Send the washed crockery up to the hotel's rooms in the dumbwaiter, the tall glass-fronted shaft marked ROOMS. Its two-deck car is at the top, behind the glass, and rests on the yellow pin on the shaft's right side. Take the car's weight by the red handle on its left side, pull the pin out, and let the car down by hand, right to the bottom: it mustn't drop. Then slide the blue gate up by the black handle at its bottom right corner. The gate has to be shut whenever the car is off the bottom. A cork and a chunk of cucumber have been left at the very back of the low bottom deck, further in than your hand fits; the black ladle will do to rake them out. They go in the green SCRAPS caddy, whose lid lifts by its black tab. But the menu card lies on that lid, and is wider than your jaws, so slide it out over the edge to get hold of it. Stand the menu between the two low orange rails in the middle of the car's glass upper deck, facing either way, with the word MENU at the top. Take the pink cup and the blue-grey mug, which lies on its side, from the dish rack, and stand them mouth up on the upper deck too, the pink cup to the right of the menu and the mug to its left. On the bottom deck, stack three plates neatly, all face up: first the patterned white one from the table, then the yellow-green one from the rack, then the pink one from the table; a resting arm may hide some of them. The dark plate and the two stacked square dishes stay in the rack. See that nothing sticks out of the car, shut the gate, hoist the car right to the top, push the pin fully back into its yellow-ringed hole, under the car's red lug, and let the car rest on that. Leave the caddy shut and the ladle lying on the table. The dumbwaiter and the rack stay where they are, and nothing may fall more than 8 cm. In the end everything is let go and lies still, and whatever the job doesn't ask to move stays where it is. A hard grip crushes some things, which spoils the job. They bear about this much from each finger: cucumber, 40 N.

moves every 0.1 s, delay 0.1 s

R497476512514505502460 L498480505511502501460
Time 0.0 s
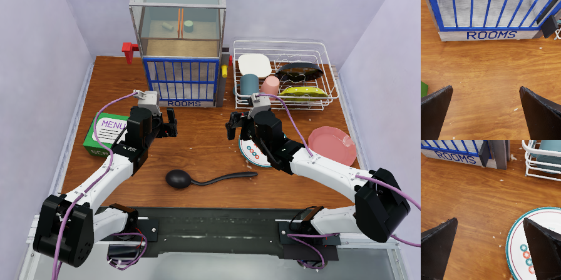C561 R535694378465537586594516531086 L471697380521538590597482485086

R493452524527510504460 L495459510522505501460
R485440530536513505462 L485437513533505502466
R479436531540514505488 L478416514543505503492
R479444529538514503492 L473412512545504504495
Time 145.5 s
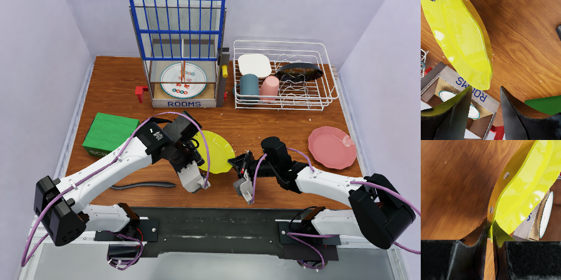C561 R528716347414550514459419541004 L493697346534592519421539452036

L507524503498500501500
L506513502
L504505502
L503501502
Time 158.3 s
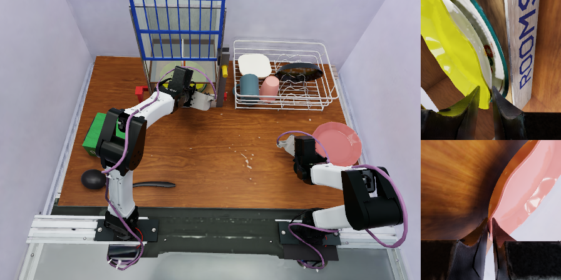C561 R620728359555560558541420544004 L479710422512572569483570430014

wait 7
L499498496
L498496492499500501500
R500498493496500499497 L497490488
R500496486491501499497 L496483483500499501500
R495485487491499500497 L495479471499500501500
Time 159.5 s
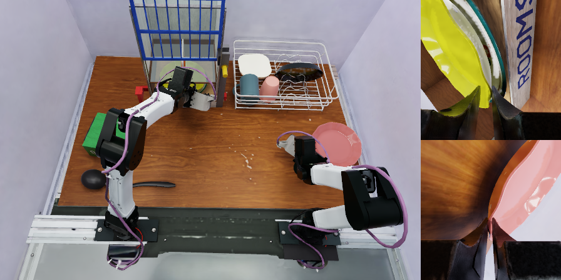C561 R620728359555561557541421545004 L478711421511573568483569429014

R489476491492497502497 L495476461499501501500
R470473495493486506497 L498478446497506501500
R452475497493476509497 L502483435494510503500
R431488493491463512497 L506485427491515504500
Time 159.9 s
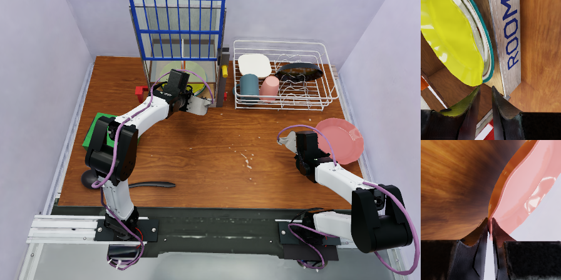C561 R616719359551562560540422548004 L476706411512573567482568429014

R419498489489454512497 L510484424490519504500
R411505486488447511497 L511483423489522504500
R407507485489444510497 L510485420488523504500
R406506483492442510497 L510488419486524505500
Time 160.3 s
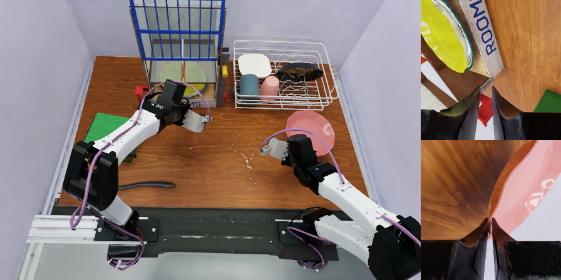C561 R593713358514568573525427563004 L477699392519577561469564429014

R405504482495440510497 L509491418485524506500
R405501481499439510497 L508493417485524506500
R404499480502439511497 L506495416484523506500
R403497480506438512497 L506495416485524506500
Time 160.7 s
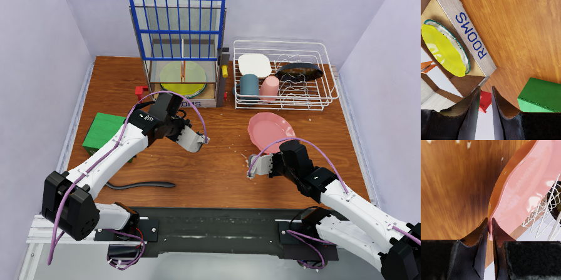C561 R568711355469569566495430571004 L480691372529581551453558434014

R403497478508438513497 L506493418486524506500
R409503477507441513497 L515491425489527504500
R414506476506443512497 L522487432492529501500
R430508478504453511497 L520501452492525502500
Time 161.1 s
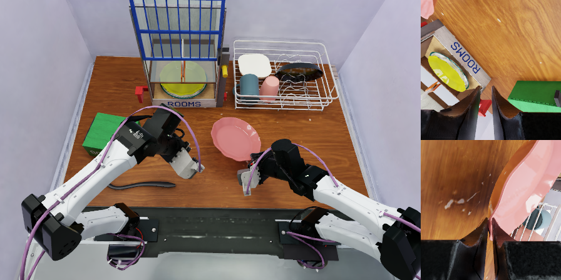C561 R541713351432562538464426557004 L484686349537586534434551444014

R442506482503461510497 L513517469491519503500
R458495487504473510497 L505520482492511504500
R469487492505482510497 L502519487493507504500
R478485493504487508497 L501513489494505503500
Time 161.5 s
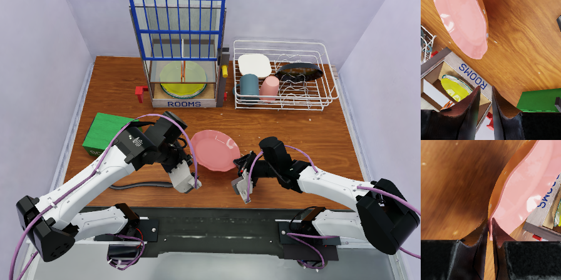C561 R532718348423561520454425548004 L487688344541587527427548452014

R483488493503490507497 L500509490495504502500
R485491492501491505497 L500509490495503502500
R487493492500492505497 L500509490495502502500
R489495493500494504497 L499509491496502502500
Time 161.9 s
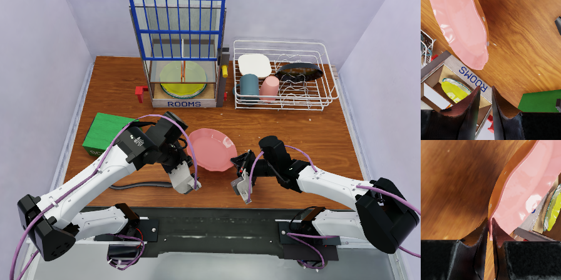C561 R529715348420557518454422543004 L488688344541588525426548453014

R492497495500496503497 L499507492496502502500
R496499497 L499504495
R499501498 L500501497
R501501500
